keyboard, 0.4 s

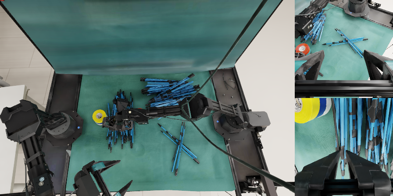R -180 910 254, -41 91 -3, 91 41 -1, 5. L -78 615 25, 74 43 51, 58 -1 -82, 70. Camera 980, 0 90 43, 100 0 0

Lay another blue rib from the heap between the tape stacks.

R> s1 x5
